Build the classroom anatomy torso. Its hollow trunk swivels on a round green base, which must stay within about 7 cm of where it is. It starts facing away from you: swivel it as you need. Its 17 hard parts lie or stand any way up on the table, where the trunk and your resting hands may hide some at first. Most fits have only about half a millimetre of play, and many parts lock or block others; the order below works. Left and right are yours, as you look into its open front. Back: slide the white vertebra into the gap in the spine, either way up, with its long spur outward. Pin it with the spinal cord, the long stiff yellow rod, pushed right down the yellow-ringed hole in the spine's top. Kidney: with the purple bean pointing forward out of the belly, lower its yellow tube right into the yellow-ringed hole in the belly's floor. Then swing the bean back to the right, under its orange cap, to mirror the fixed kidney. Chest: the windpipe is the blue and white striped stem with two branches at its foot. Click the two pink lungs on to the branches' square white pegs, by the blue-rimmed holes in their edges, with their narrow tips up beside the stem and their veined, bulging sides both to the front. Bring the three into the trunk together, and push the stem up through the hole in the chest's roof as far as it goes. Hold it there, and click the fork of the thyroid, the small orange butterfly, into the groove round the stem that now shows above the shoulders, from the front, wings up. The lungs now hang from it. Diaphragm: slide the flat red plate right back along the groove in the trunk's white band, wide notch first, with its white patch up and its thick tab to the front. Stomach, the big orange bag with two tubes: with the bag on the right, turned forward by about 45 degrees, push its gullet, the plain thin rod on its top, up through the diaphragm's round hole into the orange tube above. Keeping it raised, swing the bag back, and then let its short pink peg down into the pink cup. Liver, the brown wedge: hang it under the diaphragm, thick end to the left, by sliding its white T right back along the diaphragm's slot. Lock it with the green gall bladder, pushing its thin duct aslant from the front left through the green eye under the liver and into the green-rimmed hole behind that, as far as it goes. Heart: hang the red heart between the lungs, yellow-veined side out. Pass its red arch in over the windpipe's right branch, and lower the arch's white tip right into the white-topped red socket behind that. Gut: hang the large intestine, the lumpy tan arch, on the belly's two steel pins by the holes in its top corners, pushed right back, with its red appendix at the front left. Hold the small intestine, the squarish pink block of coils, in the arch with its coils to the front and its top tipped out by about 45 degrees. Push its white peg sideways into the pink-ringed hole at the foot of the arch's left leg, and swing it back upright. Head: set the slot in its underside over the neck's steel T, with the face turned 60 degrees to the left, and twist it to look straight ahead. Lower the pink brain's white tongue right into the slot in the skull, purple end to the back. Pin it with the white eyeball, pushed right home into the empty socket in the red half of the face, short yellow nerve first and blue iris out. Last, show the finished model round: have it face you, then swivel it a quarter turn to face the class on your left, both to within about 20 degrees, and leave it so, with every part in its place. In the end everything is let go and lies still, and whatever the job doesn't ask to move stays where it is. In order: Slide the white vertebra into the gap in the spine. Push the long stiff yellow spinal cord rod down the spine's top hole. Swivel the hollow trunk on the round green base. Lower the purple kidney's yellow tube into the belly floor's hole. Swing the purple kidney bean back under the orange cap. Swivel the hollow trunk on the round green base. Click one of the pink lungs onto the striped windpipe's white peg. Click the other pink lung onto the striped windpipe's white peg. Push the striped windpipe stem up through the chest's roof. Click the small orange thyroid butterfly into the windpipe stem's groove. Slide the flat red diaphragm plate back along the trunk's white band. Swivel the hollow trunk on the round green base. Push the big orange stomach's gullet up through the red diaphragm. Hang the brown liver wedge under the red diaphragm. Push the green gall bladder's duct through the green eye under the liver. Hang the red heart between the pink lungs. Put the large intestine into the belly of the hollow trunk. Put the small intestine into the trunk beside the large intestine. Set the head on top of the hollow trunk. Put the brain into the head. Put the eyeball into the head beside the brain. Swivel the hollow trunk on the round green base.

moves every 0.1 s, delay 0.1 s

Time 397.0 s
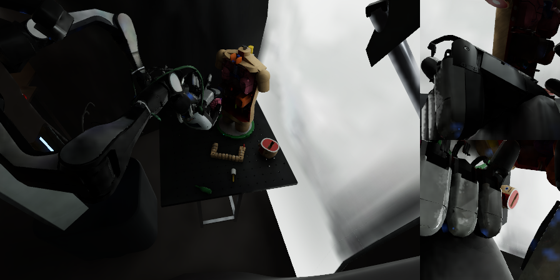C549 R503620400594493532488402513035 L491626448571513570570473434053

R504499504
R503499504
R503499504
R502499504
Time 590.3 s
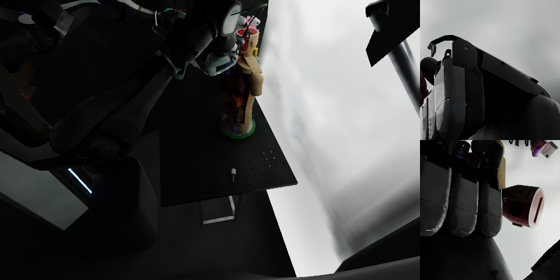C549 R500564406538481591485402486086 L535582457562428469578556526046

L500481497515502489490
L499482495515502489490
L499483495516502489490
L499483494516502489490
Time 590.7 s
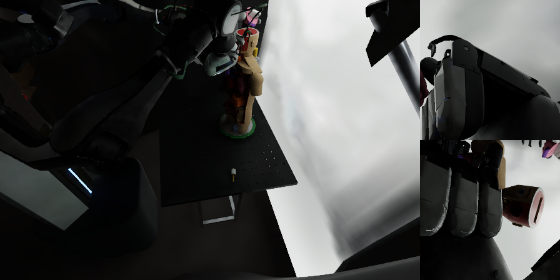C549 R500564406538481591485402486086 L535576455550428452586537534046

L498483493516502489490
L498485491516502489490
L498486491516503489490
L498486489515503489490
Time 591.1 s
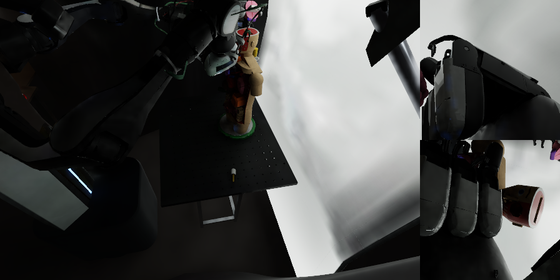C549 R500564406538481591485402486086 L534570452538435434591516537046

L498487487516503489490
L497487486515504489490
L497489484516504489490
L498490483516504489490
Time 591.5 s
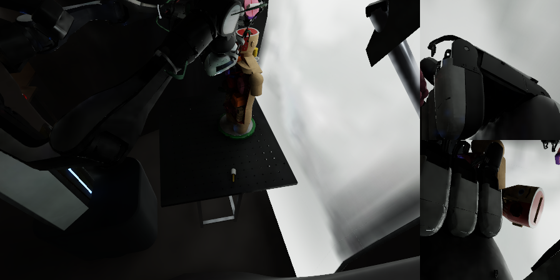C549 R500564406538481591485402486086 L533566447526447419594494534046

L498489481515504489490
L498490479515505489490
L497490478515505490490
L498491478516505490490
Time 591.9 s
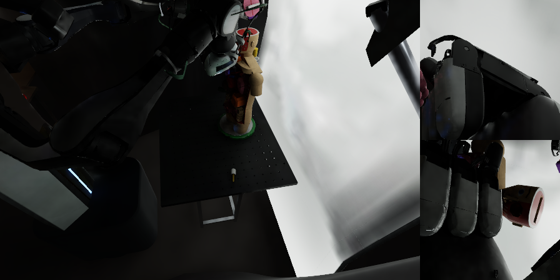C549 R500564406538481591485402486086 L532563440514464408593474525046

L498490477515505489490
L498491476516506489490
L497491475515506490490
L497492476515506489490
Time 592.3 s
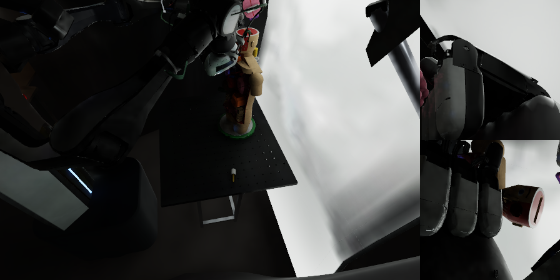C549 R500564406538481591485402486086 L531560431504484401590457510046

L497492477515506489490
L497493477516505490490
L497492477516505490490
L497492478515506489490
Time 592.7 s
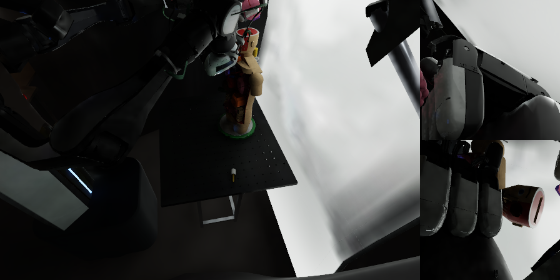C549 R500564406538481591485402486086 L529558423496507400583445493046

L497492479515506489490
L498493480515505490490
L497493481516505490490
L497493482516505490490
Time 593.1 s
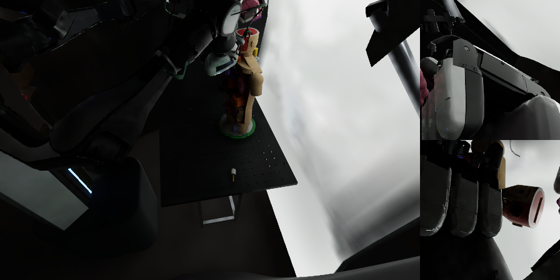C549 R500564406538481591485402486085 L528556416492529405573437474046

L498493484516505489490
L498493485516505489490
L498493486516504490490
L498493488516504490490
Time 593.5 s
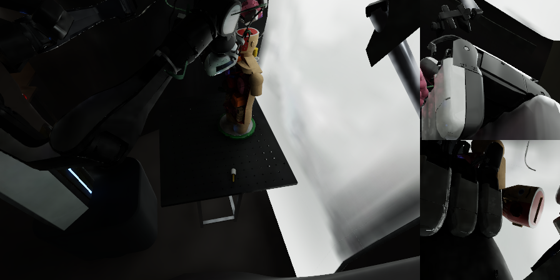C549 R500564406538481591485402486085 L528554410492551415562435455046

L498493489516504491490
L498495493509503495490
L499495494510503494490
L499496496514503492490
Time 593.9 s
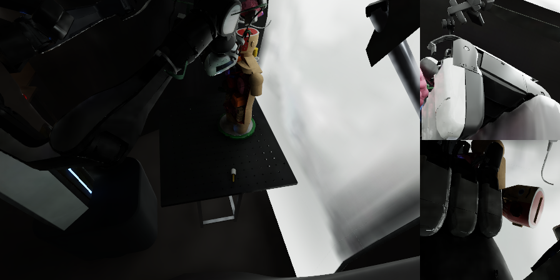C549 R500564406538481591485402486085 L527552407494567426553439441046

L499495496517503492490
L498495494517504492490
L498496496518504493490
L498499498518504494490
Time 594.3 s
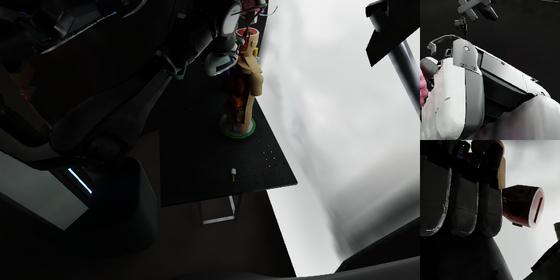C549 R500564406538481591485402486085 L527552407500582443544449426046

L498500501518504494490
L497500502518503495490
L498499500511502498490
L499498498504501499490
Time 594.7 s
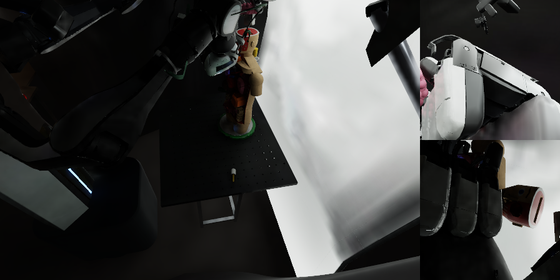C549 R500564406538481591485402486085 L526552408504593465538466414046

hold
hold
hold
L500500504507501499490
L499501508515502498490
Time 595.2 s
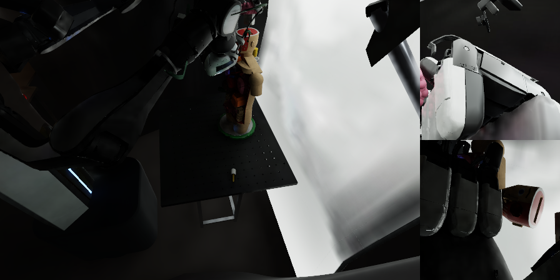C549 R500564406538481591485402486085 L526552408504595468537469413046

L498500504511502498490
L499501497504501499490
L500505498
L501507499500500501490
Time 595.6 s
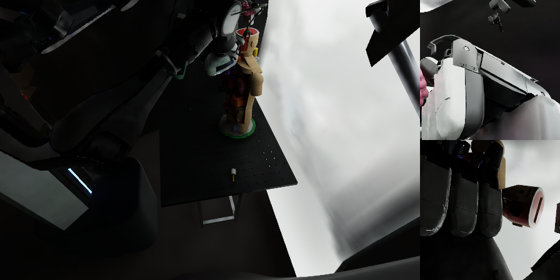C549 R500564406538481591485402486085 L525552409506598479535478409046

L501509501
L501509501
L501508501499500501490
L501505501
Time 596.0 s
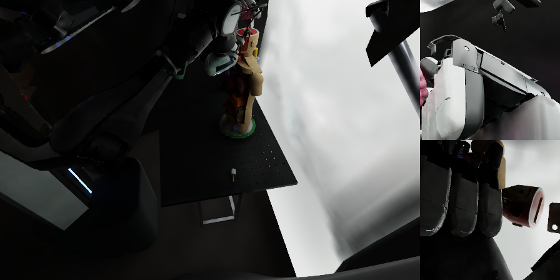C549 R500564406538481591485402486085 L526555409505598479536478409046

L501503500
hold
hold
hold
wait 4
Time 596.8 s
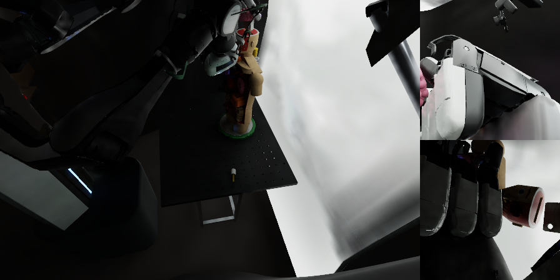C549 R500564406538481591485402486085 L526556409505598478535478409046

hold
L500501501501501500490
L500502502502503499490
L500502502502504499490
L500502502502504499490
L500502502502504499490
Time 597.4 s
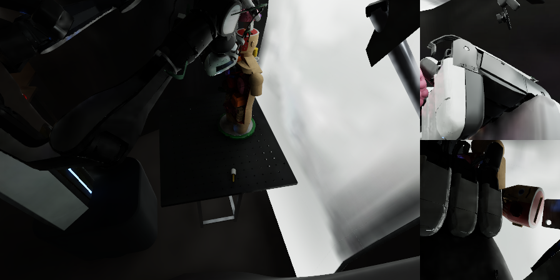C549 R500564406538481591485402486085 L526556410505598480532480407046

L500503502502504499490
hold
hold
hold
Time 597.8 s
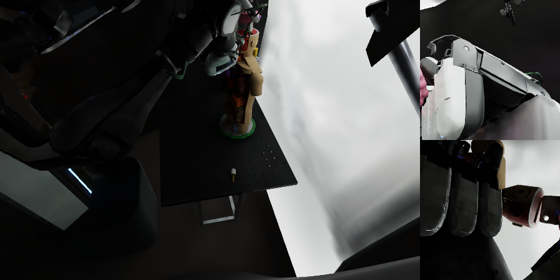C549 R500564406538481591485402486085 L526557411506598482528481406046

hold
hold
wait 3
L501502499500502500490
L501502499
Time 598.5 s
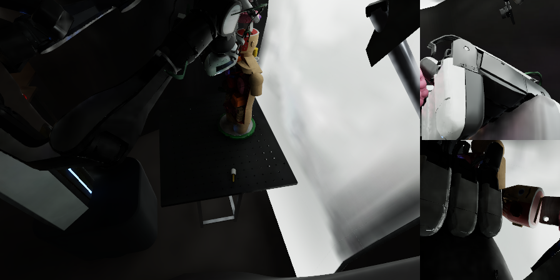C549 R500564406538481591485402486085 L526557411506598482527481406046

L500503499501500502490
L500503499502500502490
L500503499503500501490
L500503499
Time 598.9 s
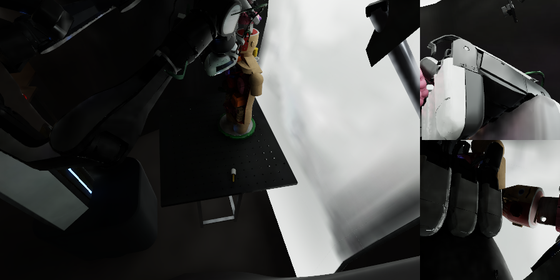C549 R500564406538481591485402486085 L526558411505598483526483405046

L500503498503500501490
L500503499
L500502498502500501490
L500503499502500501490
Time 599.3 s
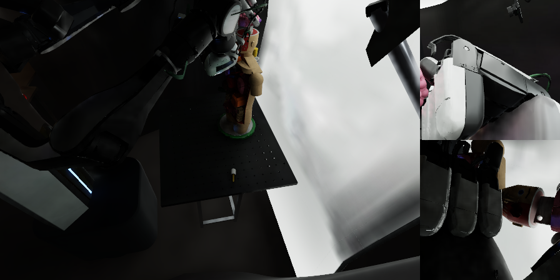C549 R500564406538481591485402486085 L527559410504599487527486405046

L500503499
L500503499
L500502500
hold
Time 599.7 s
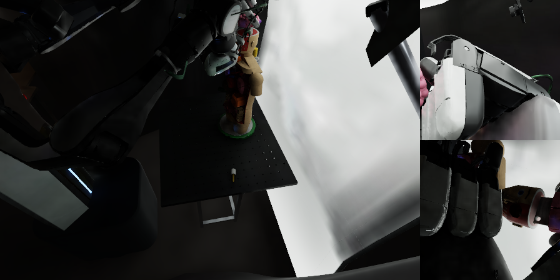C549 R500564406538481591485402486085 L527560410503599488527487404046

hold
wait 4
L500501499502500501490
L500502499
L500503498503500501490
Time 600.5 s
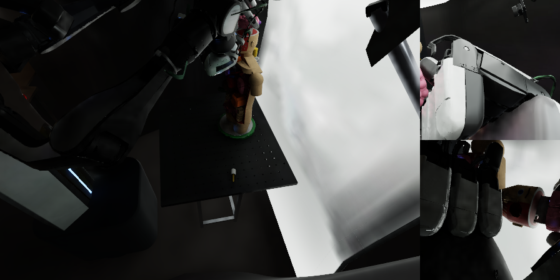C549 R500564406538481591485402486085 L527560410503599489527489404046

L500503499
L500503500
L500504501
L500504501
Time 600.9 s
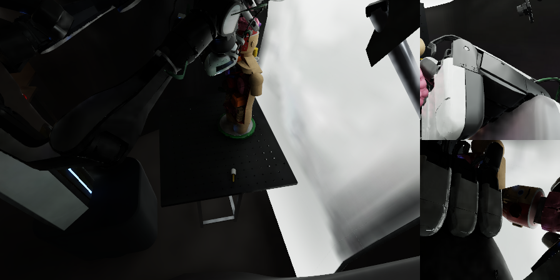C549 R500564406538481591485402486085 L527561410502600492527492404046

L500504501
L500504501
L500504501
L500503501
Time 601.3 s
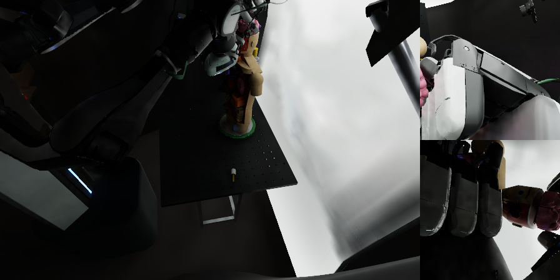C549 R500564406538481591485402486085 L527563410502600492527492404046

L500503501
L500504501
L500504501
L500503501
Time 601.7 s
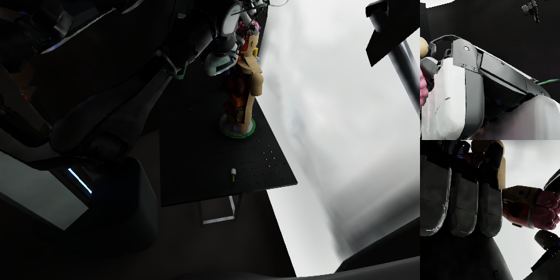C549 R500564406538481591485402486085 L527564410502600492527492404046

L500502501
hold
hold
hold
L500500500501500500530
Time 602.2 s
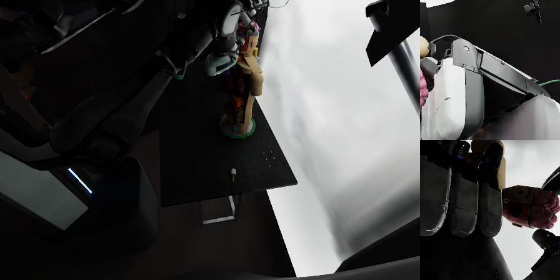C549 R500564406538481591485402486085 L527564410502600492527492404046

L500500500501500500530
L500500500500500500522
L500500501500500500513
L500500501501500500508
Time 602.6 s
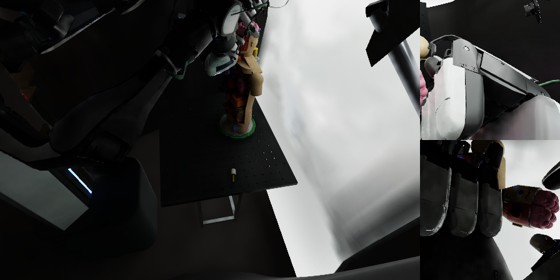C549 R500564406538481591485402486085 L527564410502600492527492404063

L500500500501500500506
L500500500500500500505
L500500499500500500505
hold
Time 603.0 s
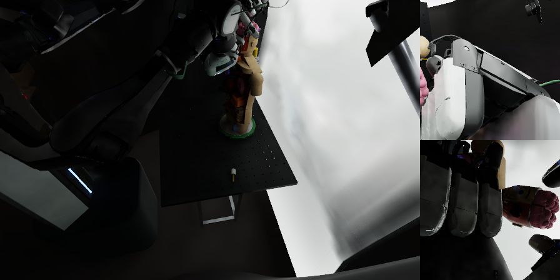C549 R500564406538481591485402486085 L527564410502600492527492404066

L498493499501500498500
L497487499501500496500
L494476499498501491500
L491469500495500488500
L493480503496500492500
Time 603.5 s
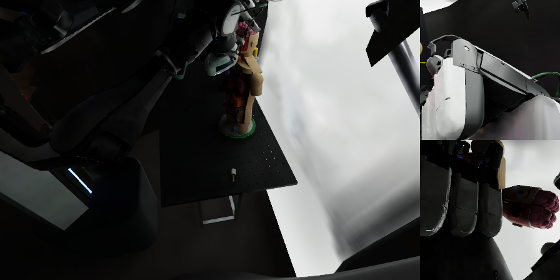C549 R500564406538481591485402486085 L525558408509599492526490404067

L497493505498500497500
L500501504
L501502502
hold
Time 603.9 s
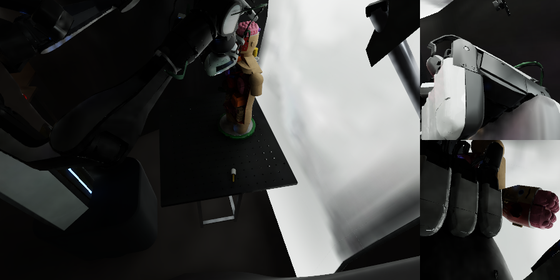C549 R500564406538481591485402486085 L524554409514598489525485404067

hold
hold
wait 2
R498514499495497496460 L503499506501499493513
R496529499489494493460 L505499511502498486513
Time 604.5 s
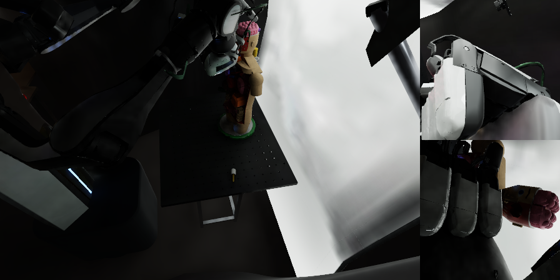C549 R500565406537482591485402487080 L524554409515598489525485404068

R497526499491495495460 L503501511501498490510
R496527499490495495476 L500501511501498490507
R496532497488493493489 L501498512501497485505
R497523498491495495500 L499499507500498489505
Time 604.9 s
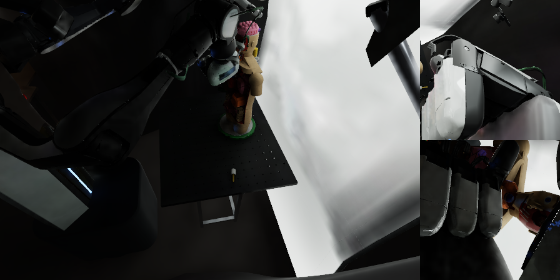C549 R499575405529491595477403498036 L526553413533594492525484405075

R498525497490495495500 L497500509500497490500
R498531495488493493500 L498498510502497486500
R498523497491495495500 L497499506501498490500
R498524495490494495500 L495500506501497490500
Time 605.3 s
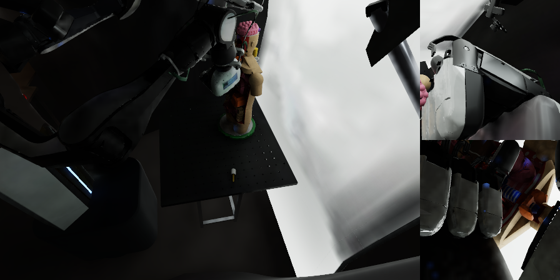C549 R499586403521504598469406510035 L526552416549587495525481405076

R498529493488492493500 L494497507502496485500
R500535490485492493500 L490497507502495483500
R499536489484491493500 L488498507502495484500
R500534488485491493500 L487498507503494484500
